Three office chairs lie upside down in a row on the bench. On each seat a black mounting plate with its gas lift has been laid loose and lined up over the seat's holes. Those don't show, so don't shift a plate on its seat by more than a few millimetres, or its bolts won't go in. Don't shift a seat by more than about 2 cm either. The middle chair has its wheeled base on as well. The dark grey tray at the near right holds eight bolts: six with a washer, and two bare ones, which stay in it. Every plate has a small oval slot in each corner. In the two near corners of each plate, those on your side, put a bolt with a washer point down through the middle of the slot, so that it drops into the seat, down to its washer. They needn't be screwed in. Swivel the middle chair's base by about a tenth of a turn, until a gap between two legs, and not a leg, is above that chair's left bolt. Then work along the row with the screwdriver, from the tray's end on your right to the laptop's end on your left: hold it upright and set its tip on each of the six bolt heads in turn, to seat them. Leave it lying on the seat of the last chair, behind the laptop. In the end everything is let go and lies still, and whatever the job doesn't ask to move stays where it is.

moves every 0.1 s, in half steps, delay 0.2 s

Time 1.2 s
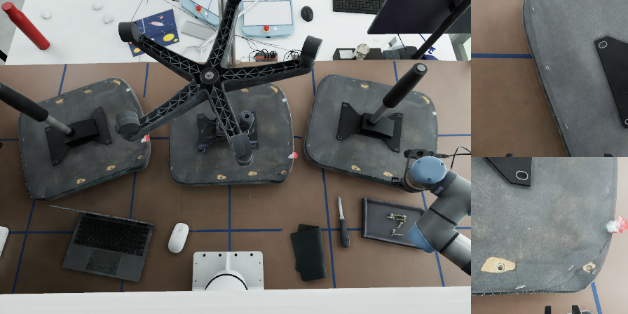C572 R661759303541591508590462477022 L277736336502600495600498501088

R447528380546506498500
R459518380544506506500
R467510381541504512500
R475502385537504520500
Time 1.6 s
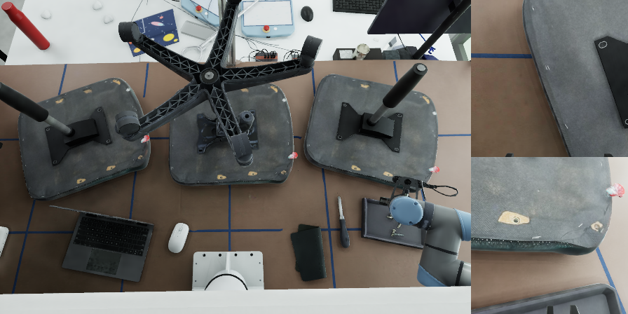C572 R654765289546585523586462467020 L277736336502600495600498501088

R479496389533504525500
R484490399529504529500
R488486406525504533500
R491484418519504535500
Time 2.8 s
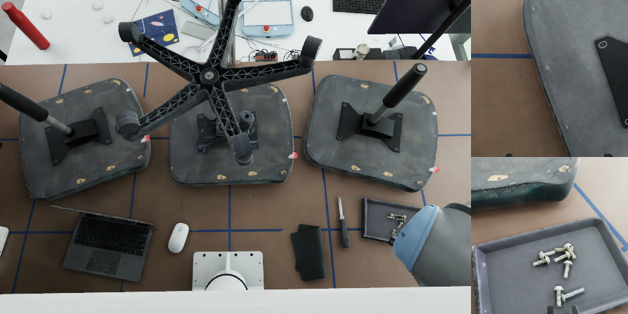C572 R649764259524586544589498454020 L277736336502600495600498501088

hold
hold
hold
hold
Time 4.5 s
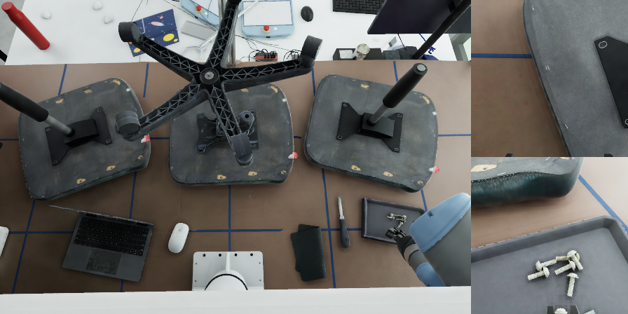C572 R654776267523587544589500455020 L277736336502600495600498501088

R502512508
R502506504
hold
hold
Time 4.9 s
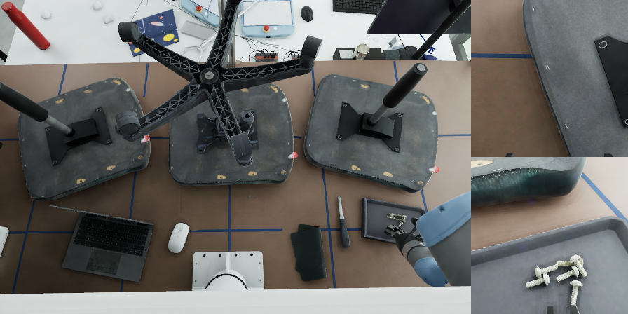C572 R655780269522587545589500455020 L277736336502600495600498501088

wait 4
R500502500
hold
hold
R500504500
R500506500
R500506502
R500506502
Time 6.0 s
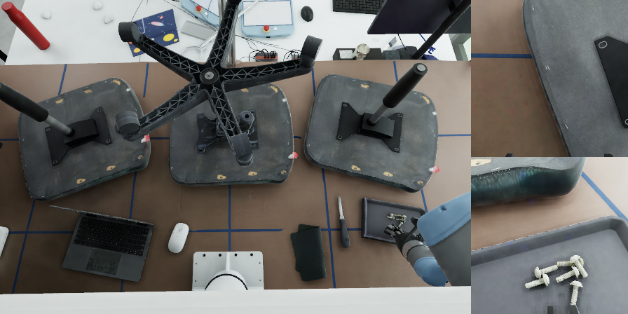C572 R655780269522587544589500455020 L277736336502600495600498501088

R500506502
R500504500
R502504500
R502504500
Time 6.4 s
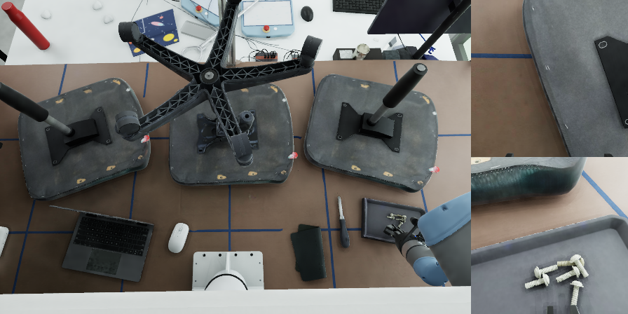C572 R655781269522587544589500455020 L277736336502600495600498501088

R502504500
R500504500
R500504502
R500500500
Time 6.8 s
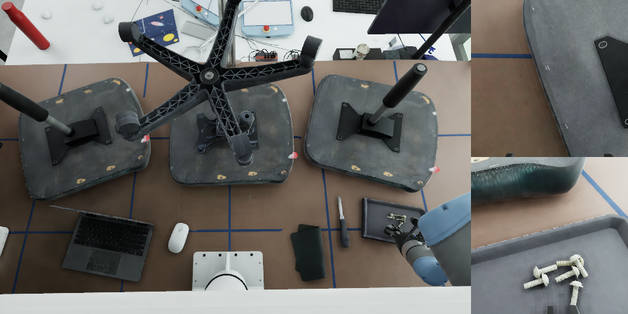C572 R655781269522587544589500455020 L277736336502600495600498501088

hold
R500498500
R500496498
R500494498
R500492500
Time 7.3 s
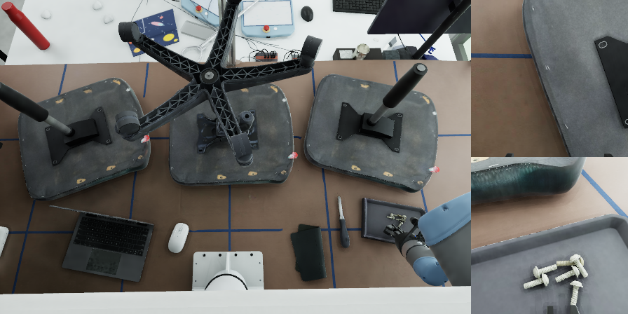C572 R655781269522587544589500455020 L277736336502600495600498501088

R502494500
R502494502
R502496502
hold
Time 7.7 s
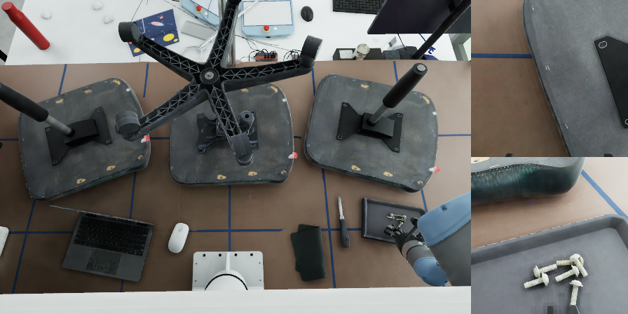C572 R655781269522587544589500455020 L277736336502600495600498501088

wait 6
R500502498
R498502498
hold
R498504498
R498504498500500498481
R498504498500500500481
R498502500500500500481
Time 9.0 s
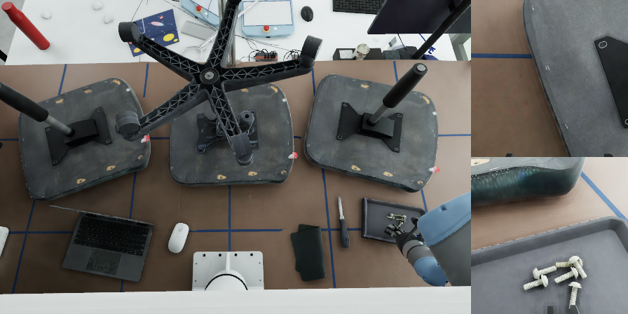C572 R656780269522587545589500455020 L277736336502600495600498501088

hold
R500500500500500500488
R500500500500500500488
R500500500500500500488
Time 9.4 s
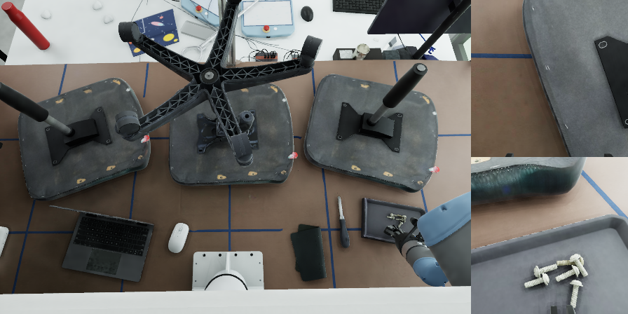C572 R655781269522587545589500455012 L277736336502600495600498501088

hold
R500494500
R500490500
R498470498
R496450498
R476432497500492498490
R454418498500484496490
R410422498498468492490
R372430499498452490490
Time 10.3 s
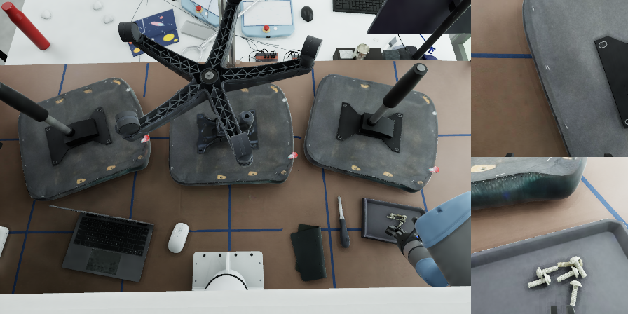C572 R654776269522587545590500456012 L277736336502600495600498501088

R330446501495436486490
R300460504495424484490
R278472505493416482490
R266478510493412482490
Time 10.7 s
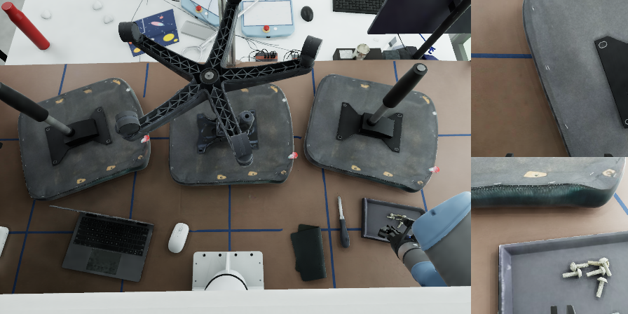C572 R640768268518587547596496472012 L277736336502600495600498501088

R260482510491406482490
R258484512491404482490
R256488512489400484490
R256490512489398484490
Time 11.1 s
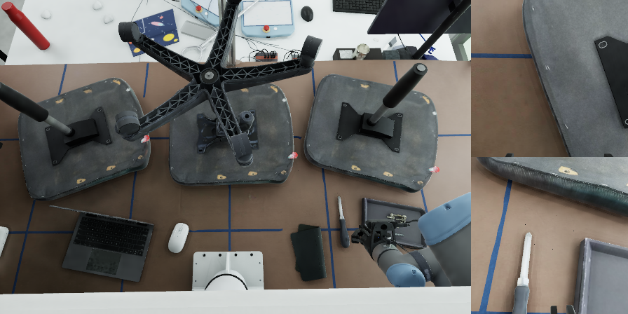C572 R613766269506587548599488508012 L277736336502600495600498501088

R254492514487396487490
R256492514488392489490
R258496514488390491490
R260498514486388493490
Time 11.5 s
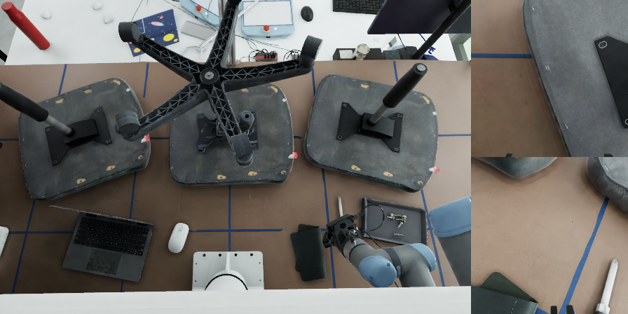C572 R584765270493590543586484548012 L277736336502600495600498501088

R262500514486388497490
R264502516486386499490
R268506516484386503490
R271508518484386505490
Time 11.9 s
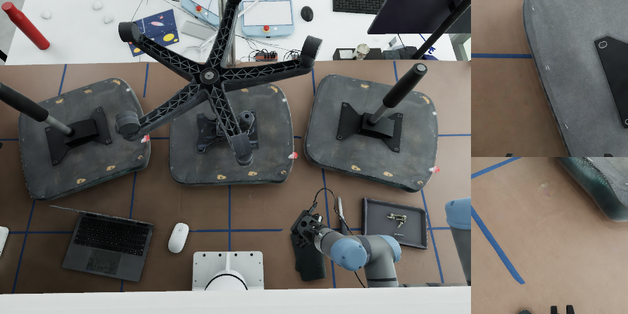C572 R555765271479593531555485582012 L277736336502600495600498501088

R277510517484386507490
R279512517484386509490
R283514519482388511490
R287514519483388513490
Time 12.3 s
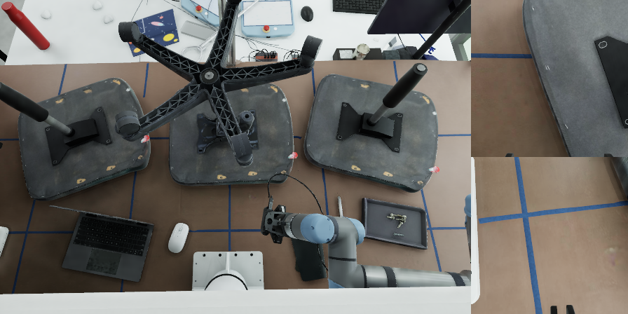C572 R527767272468594511511492599012 L277736336502600495600498501088

R291514519483388515490
R293514521483390517490
R311524520483398519490
R327532519483406519490
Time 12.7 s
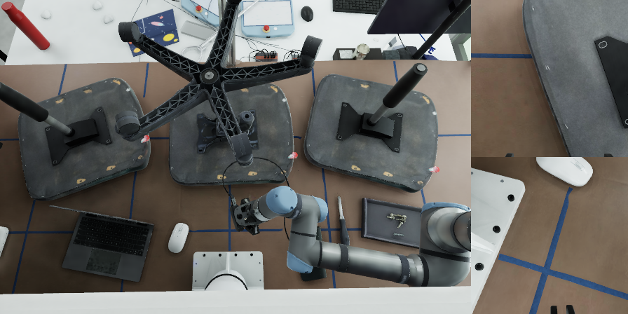C572 R501769274464592487464499593012 L277736336502600495600498501088

R365546516487426515490
R396558512489444512490
R432560507492464508490
R460560506496480506490
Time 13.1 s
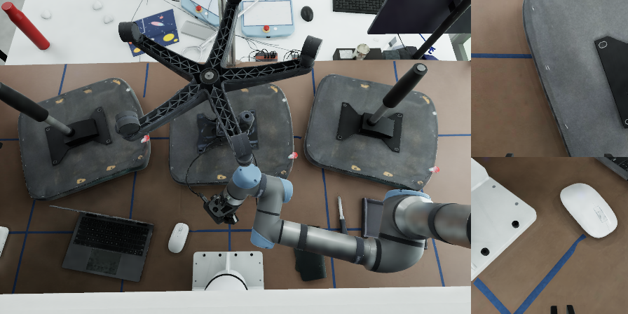C572 R480774276467588467431501572012 L277736336502600495600498501088

R480548503498490504490
R492536502
R498522500
R500514498
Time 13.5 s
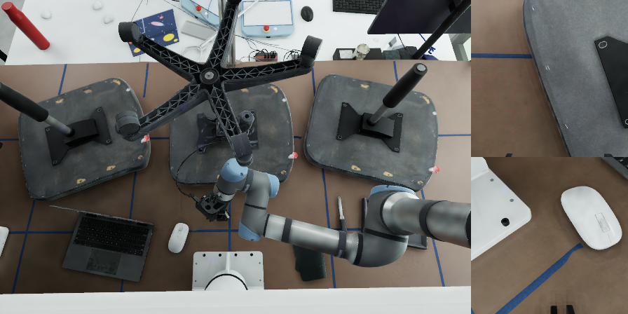C572 R474780277468587461423500564012 L277736336502600495600498501088

R500508496
R500504496
hold
hold
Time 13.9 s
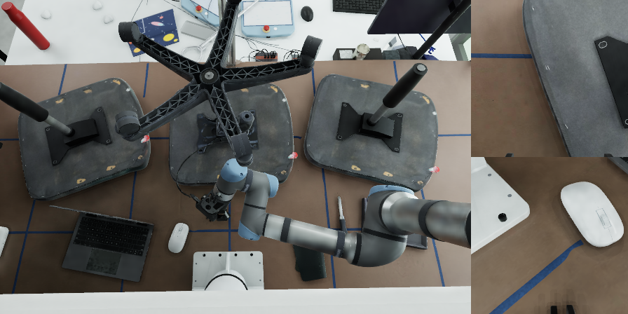C572 R474782277468587461423500564012 L277736336502600495600498501088

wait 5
L514502491502502498500
L527506485502504498500
R502500502500500498514 L563512465506508494500
R500500502500500498506 L594518448510512492500
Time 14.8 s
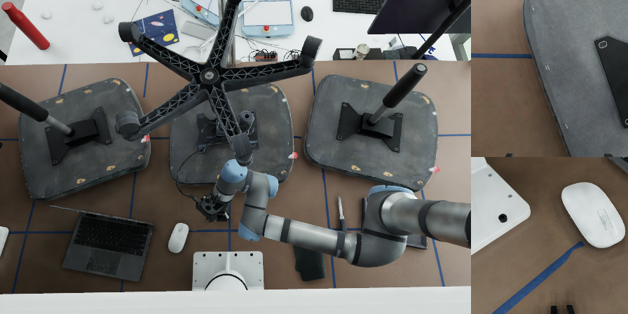C572 R474782277468586461423500564012 L278736336502600495600498501088

R500496502500500500509 L635522432511518488500
R500494502500500500509 L667526419515522485500
R500482504 L693526420513524485460
R500474506 L711524421513524485460
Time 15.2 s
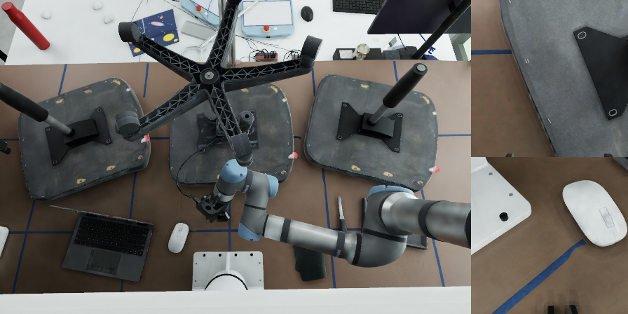C572 R474783277469587461423501564019 L287738331505600498600495496088

R504452508 L721520433511524488460
R508434512 L728518442512522490490
R522420509502506498500 L732514454510522494460
R536412508504514498500 L735512462510520494460
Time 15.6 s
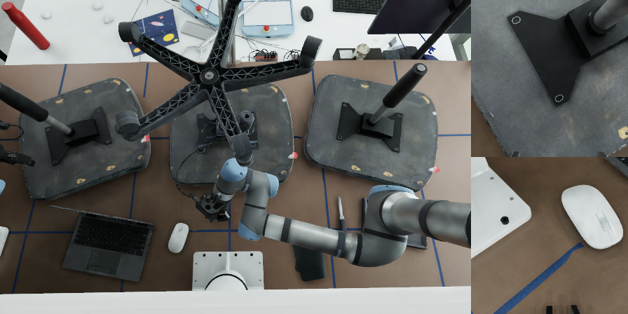C572 R474780277468587461423501564021 L312741322511599503598490486070

R568426499510532494500 L737510468510520496471
R596442492516548491500 L737508472512518496471
R631466479522568489500 L737506474514518495478
R659484465524582489500 L739504476516518495492
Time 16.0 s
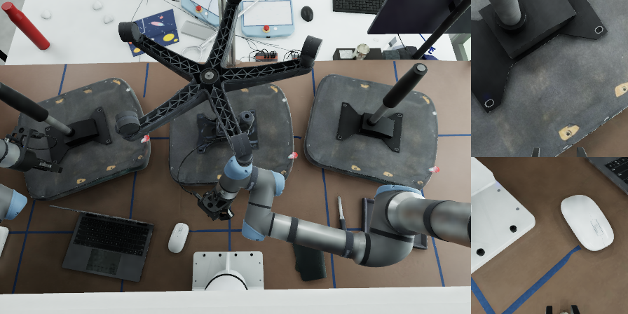C572 R478770278468588465427500568021 L339743317514599506597488477034

R679492461528594491500 L739504474518518495500
R692494458530600493500 L739504472520518495500
R698492458532604495500 L739504466522518495500
R702490458532606497500 L739504462524518493500
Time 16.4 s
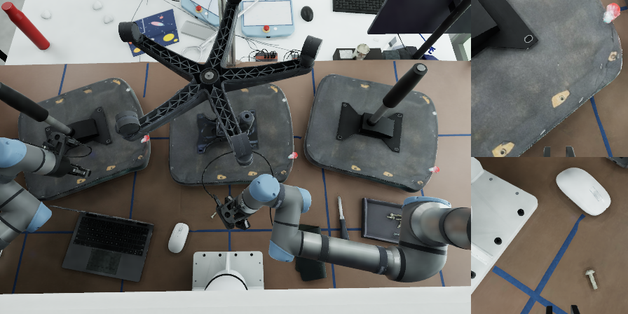C572 R496768274464592484451496587021 L367744314515598511594489469019

R704488459532606499500 L736504456526518493500
R707488461532606501500 L736504452528518493500
R713488465532606505500 L734508444530518491500
R715490467532604507500 L732512438532518491500
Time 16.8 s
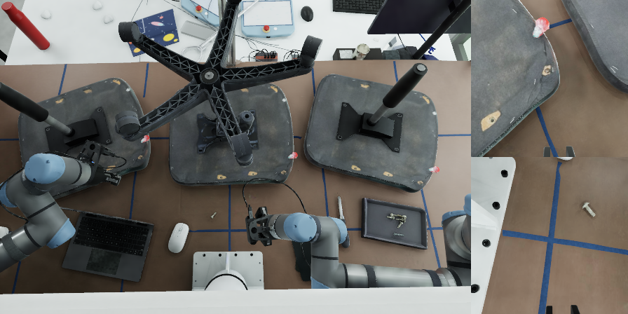C572 R520769269467593512493484598021 L396745310519596519591490461019

R721490469533604513500 L727520428534518489500
R723490469531602517500 L723528419535518487500
R727490471529598521500 L710542405539518482500
R727488471527596525500 L702552391541518480500
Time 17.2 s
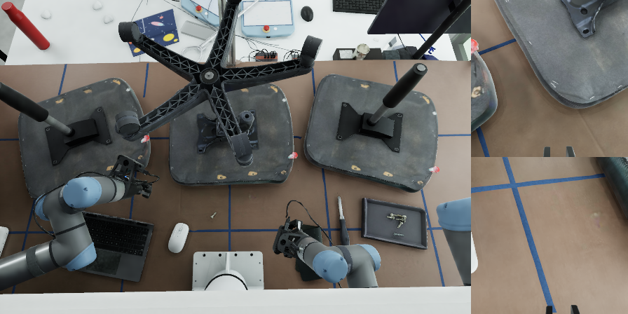C572 R547768264477590538536472589021 L423747304524593530588493453019

R727488475523592529500 L683570376543518478500
R727488477521590531500 L669582365545518478500
R731488482519588533500 L644596364545518478500
R738488486517588535500 L627606367543516478500
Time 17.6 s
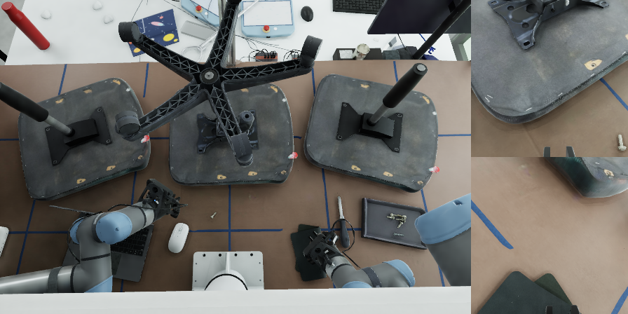C572 R574768261489583554570468564021 L448753292533584542583495445019

R746488492515588535500 L599604390535512483500
R754486499516590537500 L576602413529510485500
R763484507516592537500 L552584444520506491500
R769482515516594537500 L533568469512504494500
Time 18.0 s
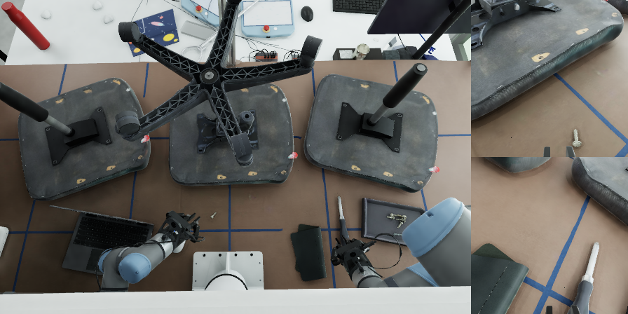C572 R599767258498579561589474536021 L464766277543572554579498438019

R771482523518596537500 L519546485506502498500
R773484529517598535500 L510528494
R750490532517590531500 L506514498
R726498533515582527500 L502508498
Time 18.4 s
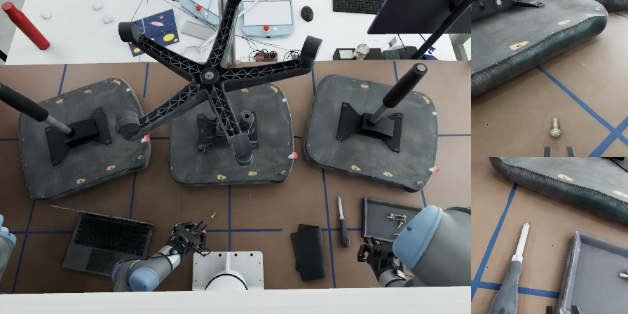C572 R625766258509577563599484505021 L469774272547567557577500437019

R673504527513564521500
R619510521509544516500
R571510513506526510500
R538508506502514506500
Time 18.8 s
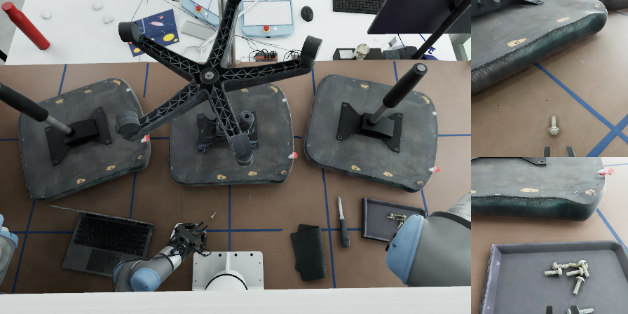C572 R653766262522575563595497469021 L469776271547567557577500437019

R520506503502508502500
R510504502
R506502500
hold
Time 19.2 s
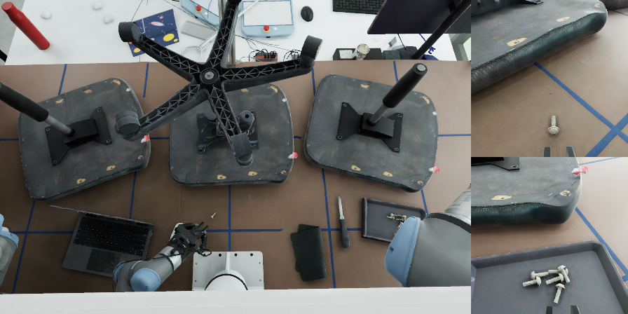C572 R657767262524574562593500464021 L469776271547567557577500437019

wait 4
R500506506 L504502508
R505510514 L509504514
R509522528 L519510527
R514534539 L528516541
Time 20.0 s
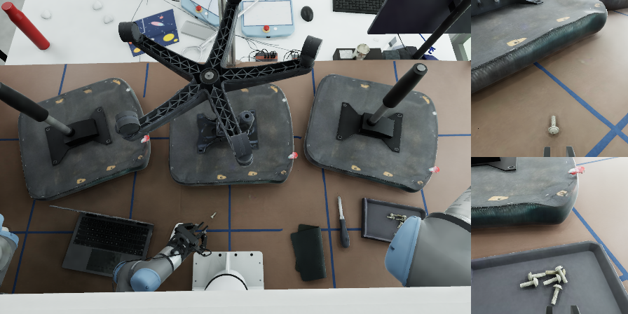C572 R658767263525574562593500463021 L469776272547567557577500437019

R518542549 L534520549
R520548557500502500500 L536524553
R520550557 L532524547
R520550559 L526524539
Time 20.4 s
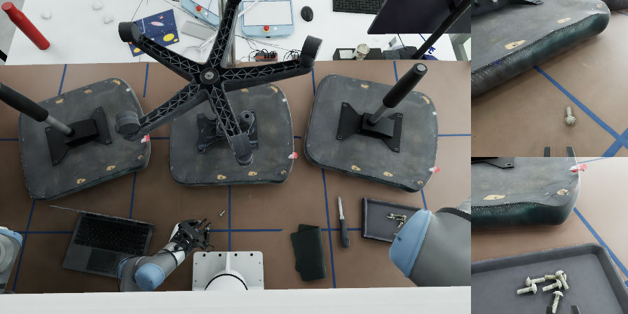C572 R660771267525574562593499463021 L472777275547567557577500437019

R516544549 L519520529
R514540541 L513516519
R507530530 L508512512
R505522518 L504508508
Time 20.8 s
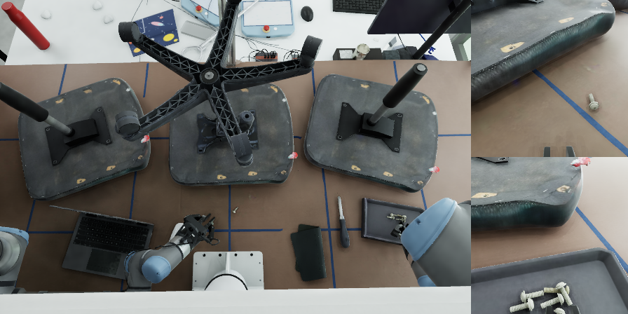C572 R662777273526574562592499462021 L476780280547567557577500437019

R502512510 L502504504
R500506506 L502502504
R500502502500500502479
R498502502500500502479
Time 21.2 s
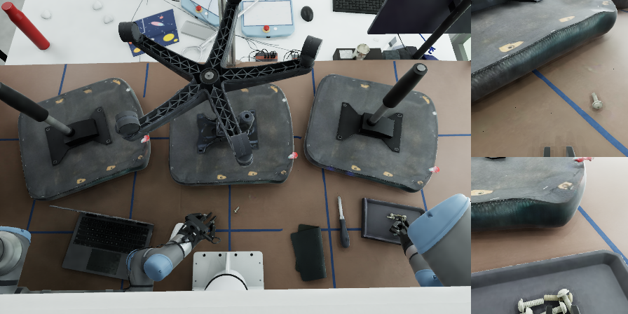C572 R663780276526574562592499462021 L476781281547567557577500437019

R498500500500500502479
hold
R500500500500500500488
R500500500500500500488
